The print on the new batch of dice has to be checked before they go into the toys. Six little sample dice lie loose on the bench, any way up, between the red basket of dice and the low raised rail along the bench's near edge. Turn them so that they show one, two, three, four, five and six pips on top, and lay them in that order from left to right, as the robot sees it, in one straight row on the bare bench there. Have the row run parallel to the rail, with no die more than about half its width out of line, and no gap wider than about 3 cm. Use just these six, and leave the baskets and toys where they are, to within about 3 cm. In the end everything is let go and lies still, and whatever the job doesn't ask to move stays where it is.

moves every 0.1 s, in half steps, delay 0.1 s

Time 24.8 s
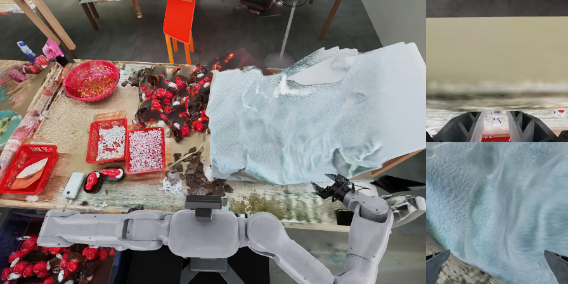C560 R625740341463559572589499546078e602694233 L404812330504571571400500506019e377693281

L496502500
L495502502
L497502501
L497500501
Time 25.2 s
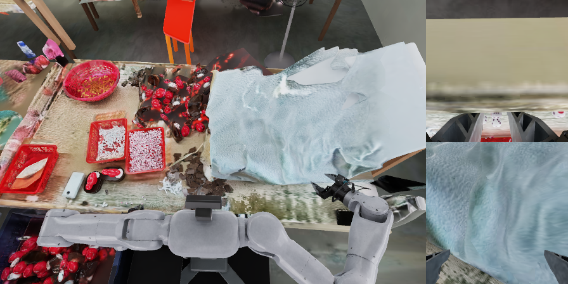C560 R625740341463559572589499546078e602694233 L404812330504571571400500506020e377692281

hold
L497488503496498500500
L498476504494498500500
L503472514476492494500
L505480519456484490500
L510474537456482490500
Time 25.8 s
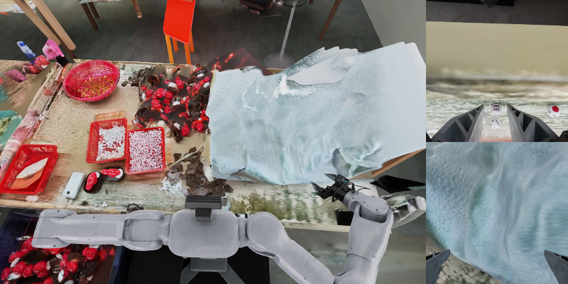C560 R625740341463559572589499546078e602694233 L404810328503582557400504500020e378686280

L510476539455482490500
L512480540454482491500
L509484545454482496500
L510490543455480498500
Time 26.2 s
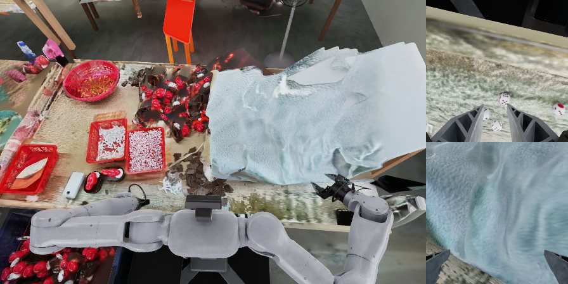C560 R625740341463559572589499546078e602694233 L406808331503598521402507483020e378683279

L510494543457480499500
L510502537472488499500
L508506532486492498500
L505506513492494499500
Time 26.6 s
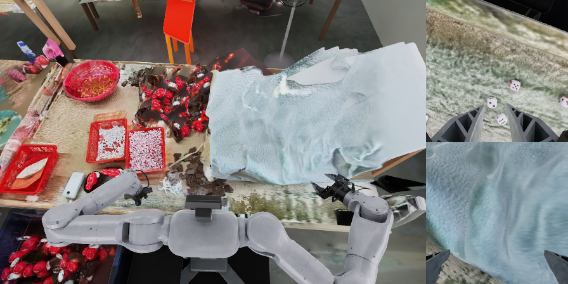C560 R625740341463559572589499546078e602694233 L407808336502600493404500471020e377696284

L502502512
L498498504
L498498504
L498498504
L500498504
L500498504
L498498504
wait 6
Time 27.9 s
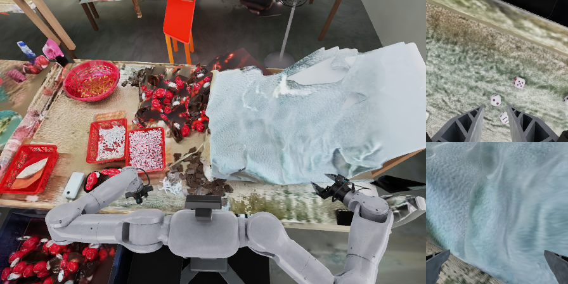C560 R625740341463559572589499546078e602694233 L407808338503600491405500469020e377699286

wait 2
L502508496
L504516491
L505522489
L503522493
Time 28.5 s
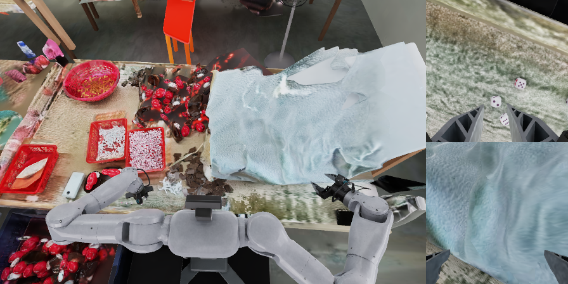C560 R625740341463559572589499546078e602694233 L408810337503600492405500469020e377700286

L502516496
L502512496
L502508496
L502506496
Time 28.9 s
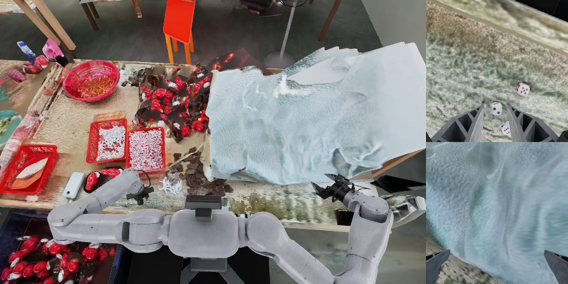C560 R625740341463559572589499546078e602694233 L408812337503600492405500469020e377701286

L501502498500500500480
L501500498500500500480
L502500496500500500493
L502502496500500500494
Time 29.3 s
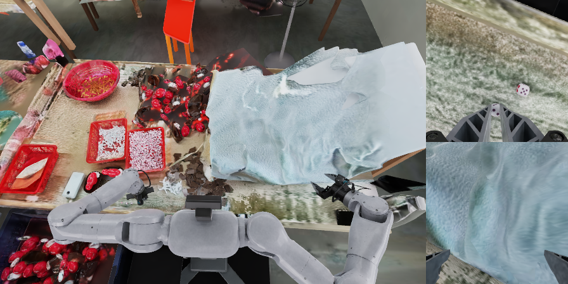C560 R625740341463559572589499546078e602694233 L408812337502600492405500468007e377702286

L502502496498500499494
L502502496
hold
hold
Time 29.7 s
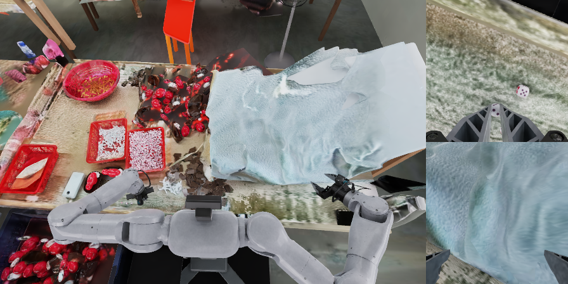C560 R625740341463559572589499546078e602694233 L408812337503600491405500468007e377701286

hold
L501484498
L500466500500498500494
L494468500503462503494
L486480496504428506494
L481490488504418506494
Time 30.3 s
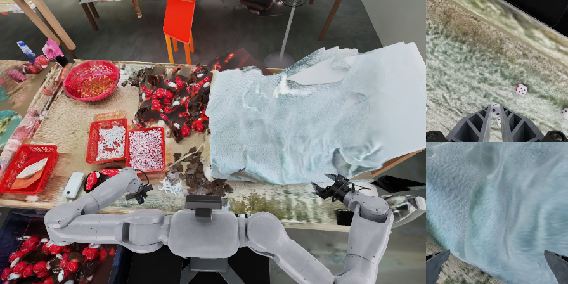C560 R625740341463559572589499546078e602694233 L407808337504600493414499449007e377697285

L480496485502416505494
L480500485501414503494
L481502488504412502494
L480502485503412503494
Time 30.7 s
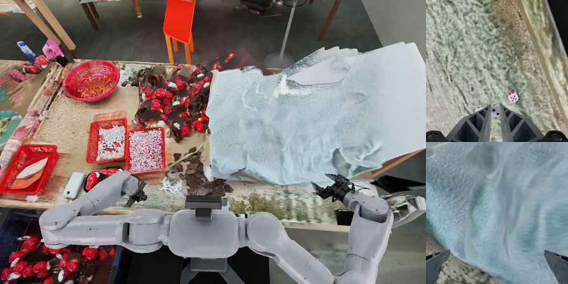C560 R625740341463559572589499546078e602694233 L404807335504600498463500407007e377692282

L481502483502414501494
L481504488503414499494
L479504489501414498494
L479506489501414498494
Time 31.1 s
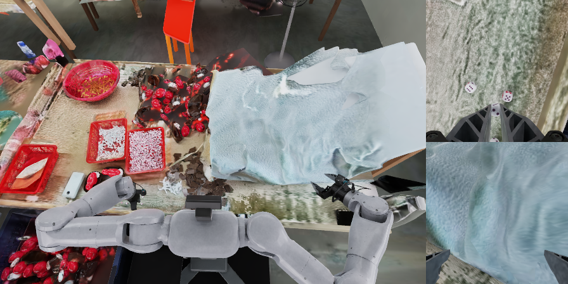C560 R625740341463559572589499546078e602694233 L401807332505600503529501404007e377688280

L476508490501412498494
L481510490501428498494
L482510490501446498494
L490512494501468498494
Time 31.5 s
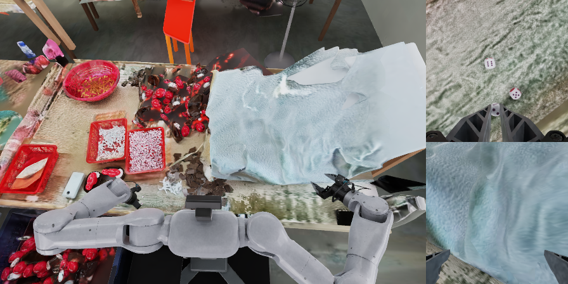C560 R625740341463559572589499546078e602694233 L398809331506600507577500436007e377687278

L491516496499484502494
L496514498
L501510498
L498506499
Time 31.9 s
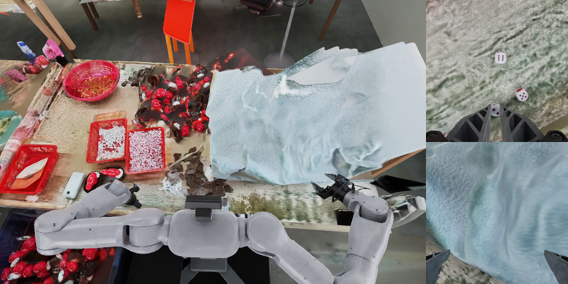C560 R625740341463559572589499546078e602694233 L396811330505600507584500446007e377688278

L499504497
L499502497500500500514
L499502497500502500514
L499502497500502500510
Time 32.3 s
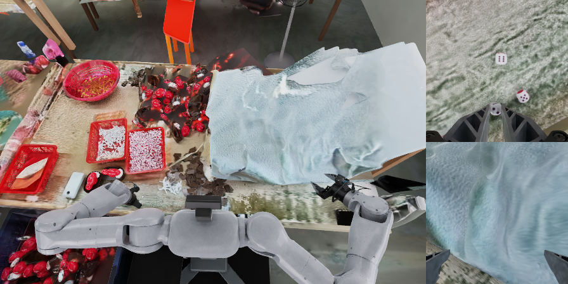C560 R625740341463559572589499546078e602694233 L397812330505600507584500446014e377688278

L499502497
L497502497
L497502497
L499502497
hold
hold
L499500497
L499500497
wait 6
L499490497503500499500
L499478497506498496500
